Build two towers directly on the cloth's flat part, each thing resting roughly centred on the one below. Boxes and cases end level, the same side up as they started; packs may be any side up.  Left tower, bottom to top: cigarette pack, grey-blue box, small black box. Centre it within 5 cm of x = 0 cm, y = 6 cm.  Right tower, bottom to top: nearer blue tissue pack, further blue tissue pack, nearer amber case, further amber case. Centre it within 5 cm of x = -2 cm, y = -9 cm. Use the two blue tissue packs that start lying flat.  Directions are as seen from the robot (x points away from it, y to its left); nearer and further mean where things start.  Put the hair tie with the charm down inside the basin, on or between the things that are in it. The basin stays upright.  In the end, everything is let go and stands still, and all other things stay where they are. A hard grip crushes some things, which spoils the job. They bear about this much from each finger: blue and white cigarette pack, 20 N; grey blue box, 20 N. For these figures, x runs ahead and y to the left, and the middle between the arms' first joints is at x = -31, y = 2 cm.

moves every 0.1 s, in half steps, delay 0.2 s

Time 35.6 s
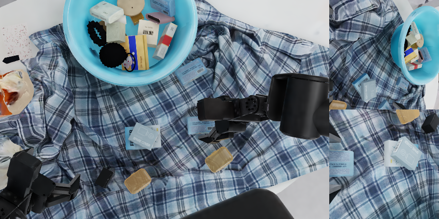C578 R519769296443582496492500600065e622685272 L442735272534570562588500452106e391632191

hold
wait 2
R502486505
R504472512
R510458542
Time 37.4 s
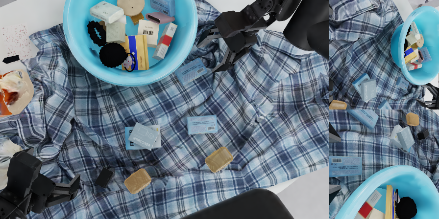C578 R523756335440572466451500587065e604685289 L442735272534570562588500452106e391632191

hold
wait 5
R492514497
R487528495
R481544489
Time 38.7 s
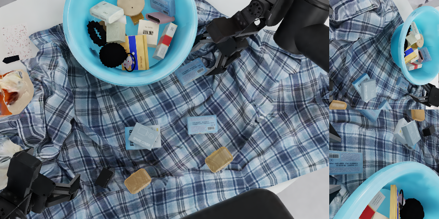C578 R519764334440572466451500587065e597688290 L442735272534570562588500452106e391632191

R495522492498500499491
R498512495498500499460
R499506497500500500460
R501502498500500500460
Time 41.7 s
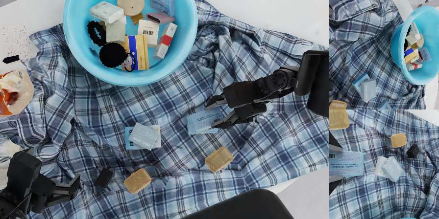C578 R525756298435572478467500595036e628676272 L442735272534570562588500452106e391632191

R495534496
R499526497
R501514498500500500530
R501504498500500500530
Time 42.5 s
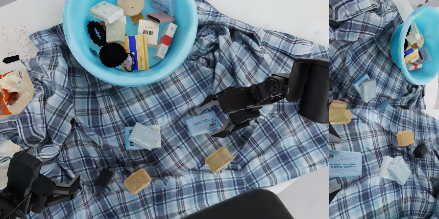C578 R524764297434572477468500595064e625682271 L442735272534570562588500452106e391632191

hold
R506486502 L512510490497500501494
R509470503 L525520479497500501494
R529454515 L548538460498500499488
R547446523 L562552446497500501488
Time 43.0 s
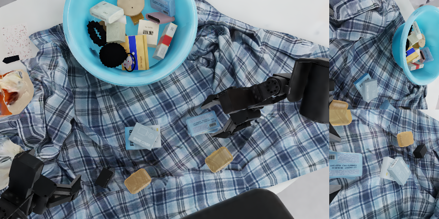C578 R525763297435572477468500595065e626680271 L443736271533571562588500452104e391634190

R574444537502506501500 L569562444494500498488
R590446541502512501500 L566562453496500499488
R601452545500518500500 L544550478498498499488
R600456542500518500500 L527540495499498497488
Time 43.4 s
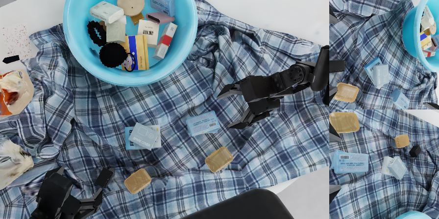C578 R533753301434571478469500595065e632671271 L453745262533573560588500452090e392646184

R589464536500514500500 L509522503500500500488
R575468529500512500500 L501508503500500500488
R554476522500508500500 L499500502500500500488
R539482516501506498500 L499500502500500500488
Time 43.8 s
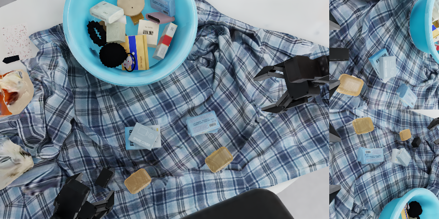C578 R552744309431571486480500598065e639653269 L459754259533573560588500452075e397660176

R519490507 L499500502500500500488
R508496501 L500500500500500500488
R501500498 L500500500500500500491
L500500500500500500494
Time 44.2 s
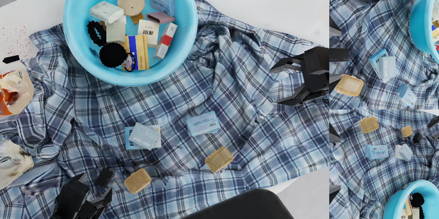C578 R560740313430571490485499599065e640646268 L459754260533573560588500452057e397660176

hold
hold
hold
hold
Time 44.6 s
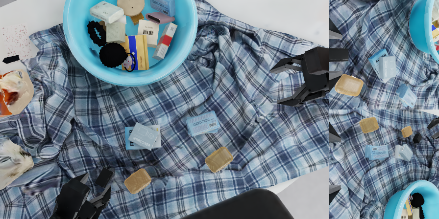C578 R560740312430571490485500599065e640646268 L459754260533573560588500452050e397661175

L502514505
L507526511
L510540519
L511548523
L510544520
L507538515
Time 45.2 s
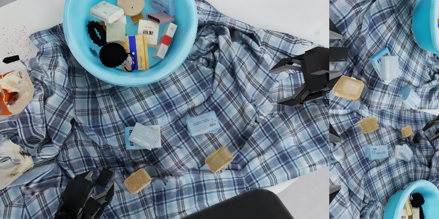C578 R560740312430571489485500599065e640646268 L461760262533573559588500452050e401669173

L504526512500500500490
L504518508500500500490
L501508504502502501460
L500504500500502500460
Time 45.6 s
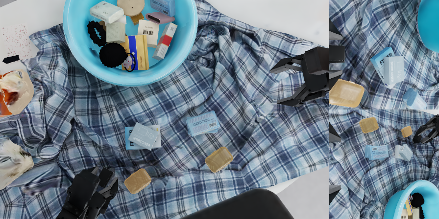C578 R560740312430571489485500599065e640646268 L462766265533573560588500452044e406678172

L499502502500500500469
L500502500500500500478
L500502500500500500478
L499502497500500500478
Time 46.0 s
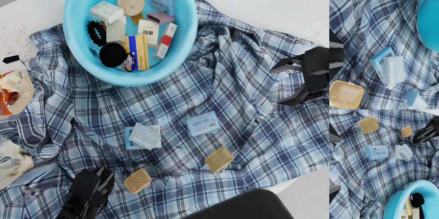C578 R560740312430571489485500599065e640646268 L462767265533573560587500451022e406679172

L504484501
L507466505
L528438529
L545426546502498501490
L567414573504496499490
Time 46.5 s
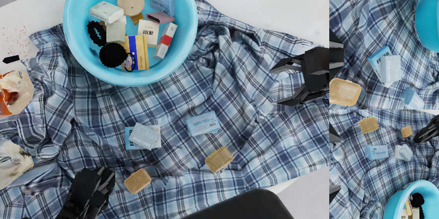C578 R560740312430571489485500599065e640646268 L463763266533574559587499452022e406679173

L578412583504494499490
L578424585505494498490
L569440580506496496490
L547474559
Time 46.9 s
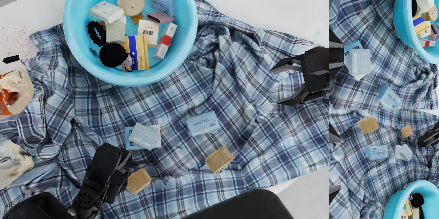C578 R560740312430571489485500599065e640646268 L476750277530575559589500455022e412691180

L531498543e541540534
L513508517e525522513
L509500505
hold
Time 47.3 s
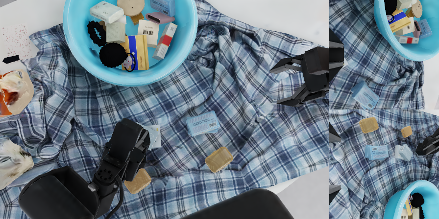C578 R560740312430571489485500599065e640646268 L484746288530573561590500456022e421702190

hold
L501512504
L502524507
L504534506
L505536508
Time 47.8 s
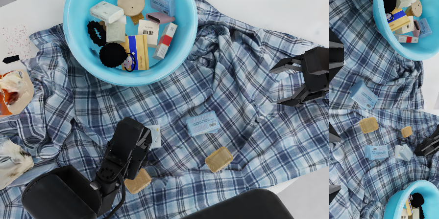C578 R560740312430571489485500599065e640646268 L485748289530573561590499456022e422703190

L506534506
L504528506
L503518503
L501512503
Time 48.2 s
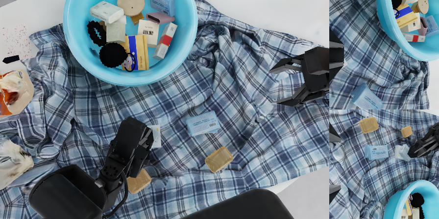C578 R560740312430571489485500599065e640646268 L485754290530573561590500456022e423703190

L501504503500500500528
L501500503500500500528
L501498503502500501524
L499498502502500501507
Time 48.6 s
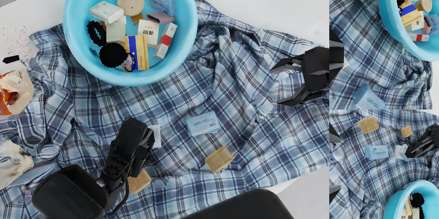C578 R560740312430571489485500599065e640646268 L486757290530573561590499456033e423704190

hold
hold
L498480495
L497464490
L489456460497514501507
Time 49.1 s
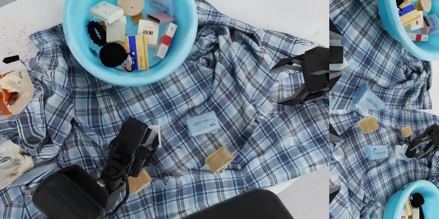C578 R560740312430571489485500599065e640646268 L486756290530573561590500456048e422703190

L481458429494528504507
L472478407492540510514
L473496397490548511510
L475518404490546511507
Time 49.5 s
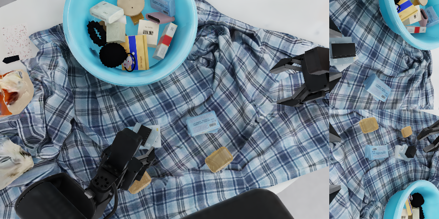C578 R560740312430571489485500599065e640646268 L483749280537576554583500444055e414695187

L479528416491540507500
L491534443492526504500
L496538469494514504500
L502524488497506501500
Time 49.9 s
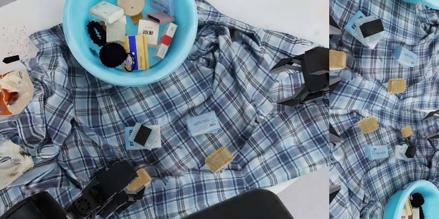C578 R560740312430571489485500599065e640646268 L479752262546581537563500422064e402680184

L504508495
hold
hold
hold
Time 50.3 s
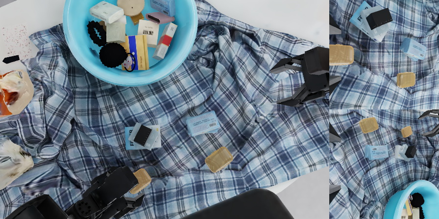C578 R560740312430571489485500599065e640646268 L479756260546582534560499420064e402679184

L504514501
L509528505
L514544509
L516550510500502500500
L514548507
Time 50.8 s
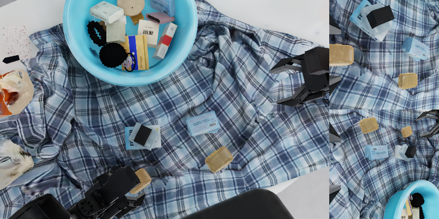C578 R560740312430571489485500599065e640646268 L480760260546582534560500420064e404682185

L512540507
L509526505500500500491
L507518505500500500491
L503508503500500500460
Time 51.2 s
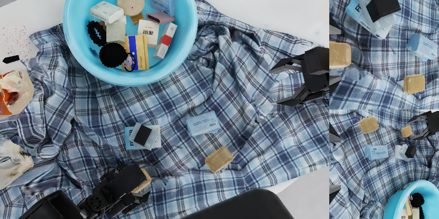C578 R560740312430571489485500599065e640646268 L482769262546582534559500419063e407688186

L502504501500500500460
L502500501500500500460
L500500500500500500460
L500500500500500500460
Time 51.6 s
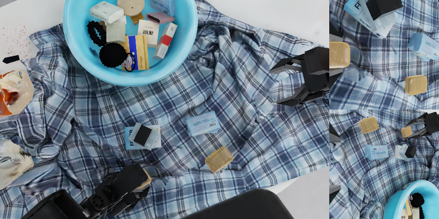C578 R560740312430571489485500599065e640646268 L483770262546582534559500419041e408689187

L500500500500500500460
L503486503
L507470505
L527450520503504499490
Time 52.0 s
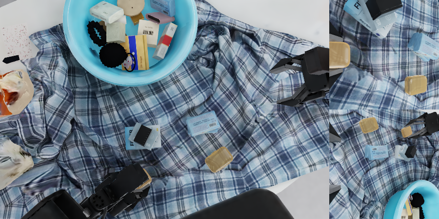C578 R560740312430571489485500599065e640646268 L483770262546582533559500419041e408689187

L541440534503510499490
L568436552503516499490
L581438565503518499490
L591442577503520497490
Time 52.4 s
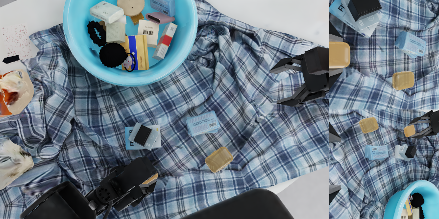C578 R560740312430571489485500599065e640646268 L488762266547583531555499417041e410692193

L588448581503520499490
L583458583502520501490
L580464584504520501490
L566478577504514501490
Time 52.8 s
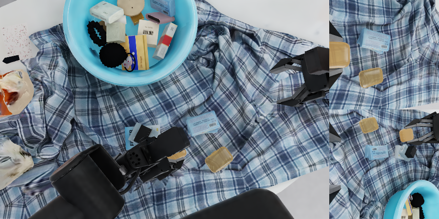C578 R560740312430571489485500599065e640646268 L506751280552582523543498410041e420700213

L555488565502512501490
L538504543500508500490
L525512530
L510512512
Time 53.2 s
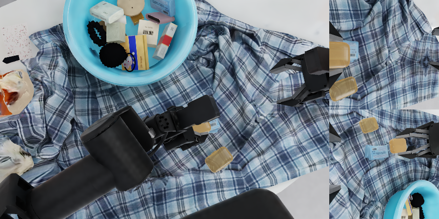C578 R560740312430571489485500599065e640646268 L518748292554582519534499406041e429700231

L505504504
hold
hold
hold
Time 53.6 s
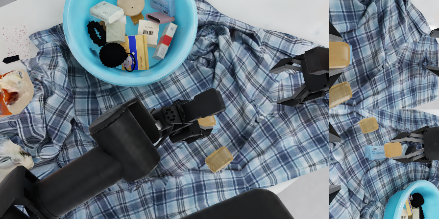C578 R560740312430571489485500599065e640646268 L521749296554582519533500406041e432700235

hold
L502512501
L504524501
L506536502
L508542503
L506538500
L505532498
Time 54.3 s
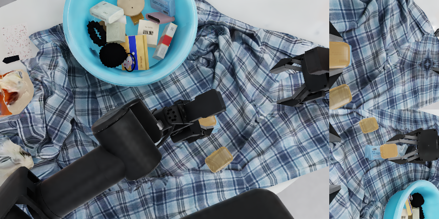C578 R560740312430571489485500599065e640646268 L522754297555582519533500406041e432700234

L503522499
L501516498
L500508500500500500524
L500504500500500500524
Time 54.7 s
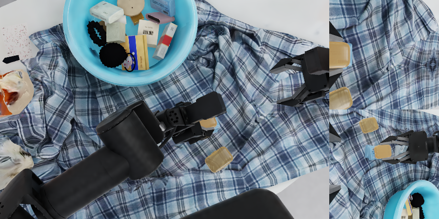C578 R560740312430571489485500599065e640646268 L523760297554582518533500406041e434701234

L500500500500500500522
L500500500500500500507
hold
hold
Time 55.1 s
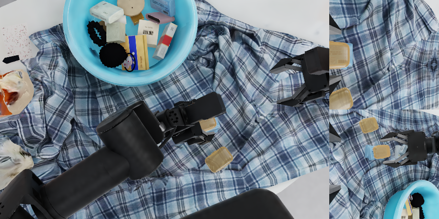C578 R560740312430571489485500599065e640646268 L523760297554582518533500406063e434702234

hold
L501486496
L501472492
L504458472503494497500
L504456453504488495500
L514468420505478487500
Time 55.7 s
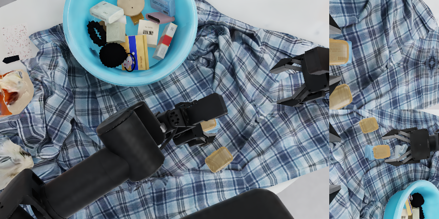C578 R560740312430571489485500599065e640646268 L523757295554582519534500406064e433702232

L517480406506468483500
L521502401502470484500
L522512416501476485500
L516522450501486492500
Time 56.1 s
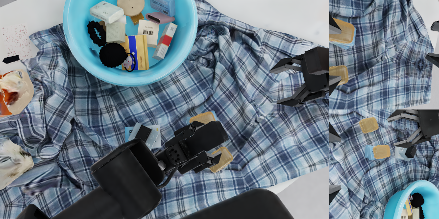C578 R560740312430571489485500599065e640646268 L524751284555577532547503412064e433708218

L513528471499496497500
L505518491
L502510494
L498502499
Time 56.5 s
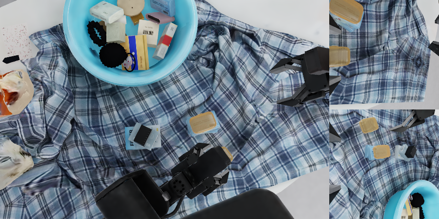C578 R560740312430571489485500599065e640646268 L528755273556573539557500417064e435711202

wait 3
L505514504
L510528508
L516544510
L519550511
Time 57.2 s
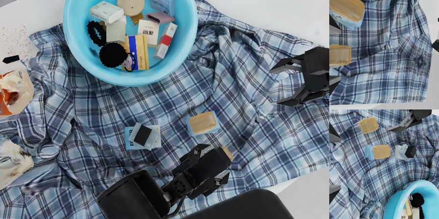C578 R560740312430571489485500599065e640646268 L529757273556573539557500418064e436711202

L517546511
L514540507
L509528505500498500491
L506520502500500500491
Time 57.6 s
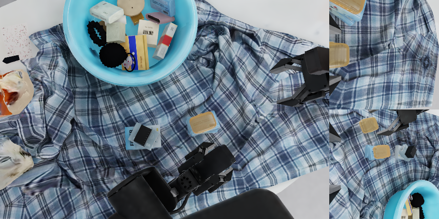C578 R560740312430571489485500599065e640646268 L532766275556573539557500418064e439712203

L504510501500500500460
L502504501498500499460
L502500501500500500460
L500500500500500500460
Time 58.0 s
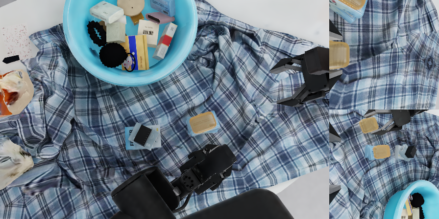C578 R560740312430571489485500599065e640646268 L533769276556573539557500418044e440713204

L500500500500500500460
L500500500500500500460
L499482502
L497462503
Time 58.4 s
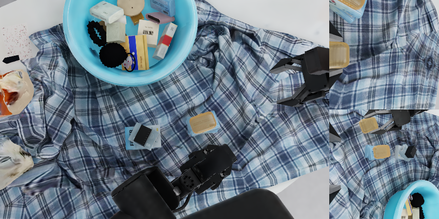C578 R560740312430571489485500599065e640646268 L533769276556573539557500418042e440713204

L489428517
L480410531
L468400559
L460400577503502499490
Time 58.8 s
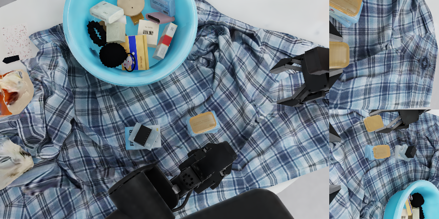C578 R560740312430571489485500599065e640646268 L532761277555574538557499418042e439712206

L455420584
L457442578
L472480554
L483504541
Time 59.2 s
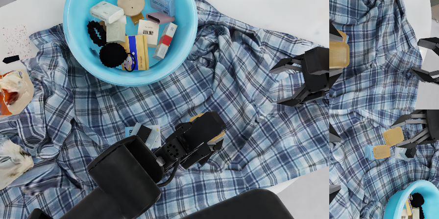C578 R560740312430571489485500599065e640646268 L524744290556573538556499417042e437710216

L494510517
L496502505
hold
hold
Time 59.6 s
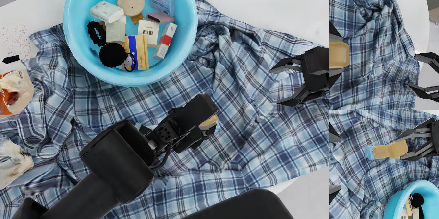C578 R560740312430571489485500599065e640646268 L521744296556573539557500418042e436708220

L502512501
L504524501
L506538502
L508542503
L506538502
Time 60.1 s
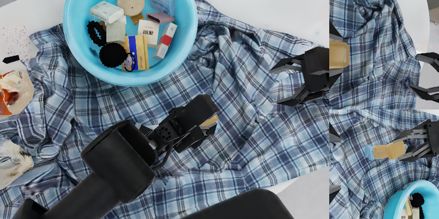C578 R560740312430571489485500599065e640646268 L522746297556573539556500417042e436708220

L504530499
L503522499
L503516499
L501508498500502500524
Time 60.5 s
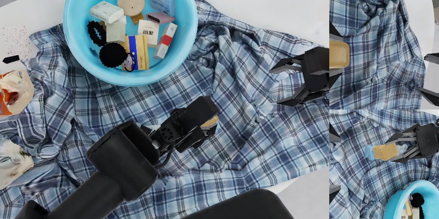C578 R560740312430571489485500599065e640646268 L523753298556573539556500417042e436709220

L501504498500502500524
L500502500500500500522
L499500502500500500507
hold
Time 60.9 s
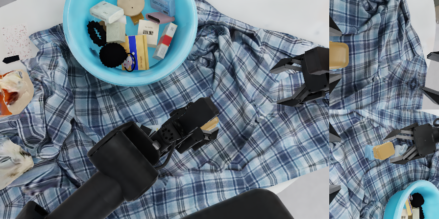C578 R560740312430571489485500599065e640646268 L523754297557573538556500417061e436709219

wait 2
L496486499
L492472497
L476454491
L459444485
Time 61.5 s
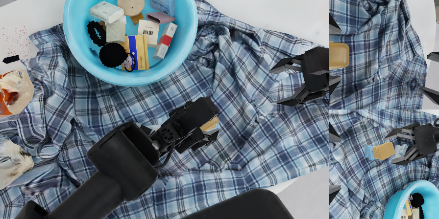C578 R560740312430571489485500599065e640646268 L523754297556573538556500417065e436709219

L433440474
L417440464
L410444461
L412446462
